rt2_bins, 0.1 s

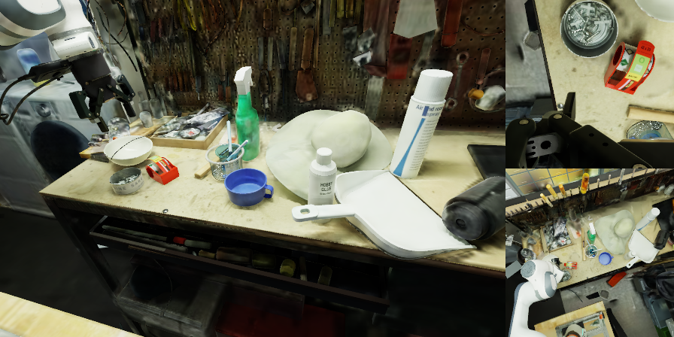R 477 -87 177, -1 -19 -98, 100 -9 1, 88. Camera -13 -599 425, 79 27 -55, 28 -96 -8

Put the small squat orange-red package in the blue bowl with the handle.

0 131 124 125 129 128 118 0
